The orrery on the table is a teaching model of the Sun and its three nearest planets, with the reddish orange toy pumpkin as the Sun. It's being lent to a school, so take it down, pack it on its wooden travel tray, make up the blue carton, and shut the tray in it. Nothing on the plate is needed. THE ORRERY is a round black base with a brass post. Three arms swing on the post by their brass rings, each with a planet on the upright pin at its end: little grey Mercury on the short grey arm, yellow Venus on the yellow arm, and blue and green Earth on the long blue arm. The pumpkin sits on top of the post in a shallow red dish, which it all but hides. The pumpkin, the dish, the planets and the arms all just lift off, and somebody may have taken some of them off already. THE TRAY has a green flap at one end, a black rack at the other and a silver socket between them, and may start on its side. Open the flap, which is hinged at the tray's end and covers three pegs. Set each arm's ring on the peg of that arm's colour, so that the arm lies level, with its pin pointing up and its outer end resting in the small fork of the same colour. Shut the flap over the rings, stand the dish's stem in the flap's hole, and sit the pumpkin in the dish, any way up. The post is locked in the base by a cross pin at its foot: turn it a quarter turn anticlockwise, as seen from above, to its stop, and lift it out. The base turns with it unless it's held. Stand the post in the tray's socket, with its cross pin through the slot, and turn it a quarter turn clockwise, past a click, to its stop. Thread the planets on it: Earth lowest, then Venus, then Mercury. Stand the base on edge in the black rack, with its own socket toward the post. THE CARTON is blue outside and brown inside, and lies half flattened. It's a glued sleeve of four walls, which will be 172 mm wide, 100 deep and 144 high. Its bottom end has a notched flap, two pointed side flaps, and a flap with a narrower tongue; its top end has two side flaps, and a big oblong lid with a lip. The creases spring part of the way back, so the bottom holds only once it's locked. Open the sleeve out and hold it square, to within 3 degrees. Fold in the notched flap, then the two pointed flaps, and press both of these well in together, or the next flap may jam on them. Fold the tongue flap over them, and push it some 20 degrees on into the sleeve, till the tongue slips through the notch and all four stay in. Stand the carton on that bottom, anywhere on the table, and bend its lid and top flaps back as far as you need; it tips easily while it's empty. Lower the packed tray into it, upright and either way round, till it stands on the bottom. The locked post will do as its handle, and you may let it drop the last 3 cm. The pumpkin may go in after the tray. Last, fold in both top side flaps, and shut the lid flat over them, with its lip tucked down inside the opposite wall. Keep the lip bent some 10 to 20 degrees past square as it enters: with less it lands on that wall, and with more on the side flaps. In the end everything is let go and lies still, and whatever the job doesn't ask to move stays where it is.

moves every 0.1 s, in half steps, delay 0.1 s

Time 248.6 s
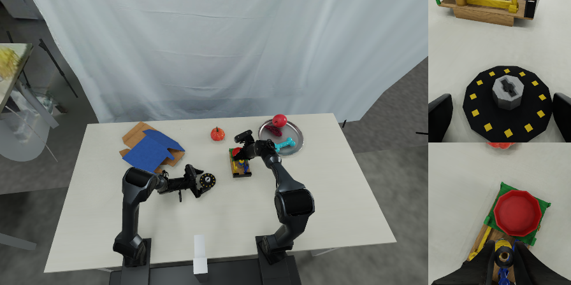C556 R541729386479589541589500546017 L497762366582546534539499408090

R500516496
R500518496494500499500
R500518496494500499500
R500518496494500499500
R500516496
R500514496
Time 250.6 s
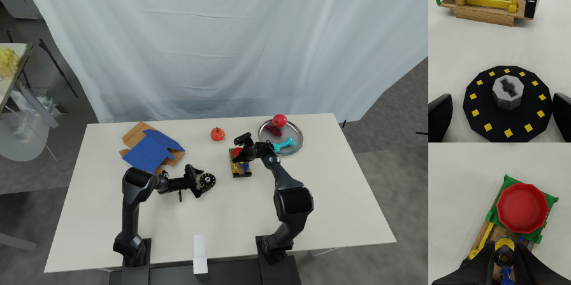C556 R541735385478589540588500548017 L497762366582546534539499408090

R506518503506500503500
R504518504
R504520504
R504522502
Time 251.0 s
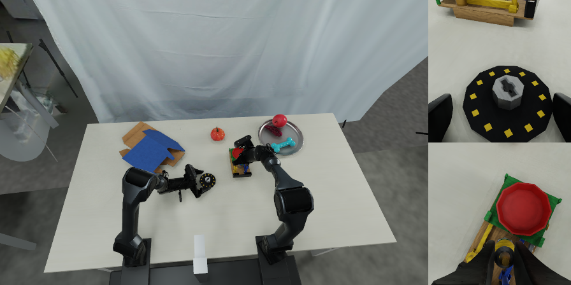C556 R541738385476588541587500549017 L497762366582546534539499408090

R504518502
R504518504
R502520504
R501520506
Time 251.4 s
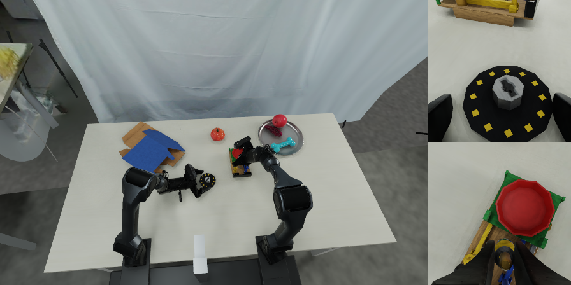C556 R541740385477588541587501549017 L497762366582546534539499408090

R502514504
R502508502
R502504502502502500514
R502504500502502500512
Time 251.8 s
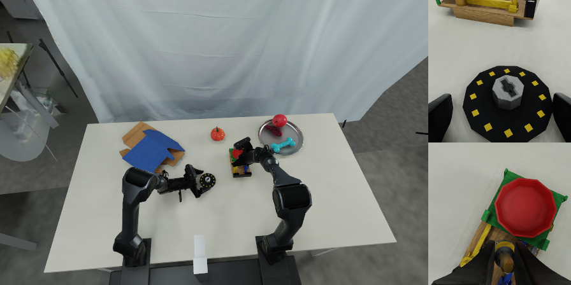C556 R541742386477588541587501549021 L497762366582546534539499408090

R502502502502502500507
R502502502
hold
hold
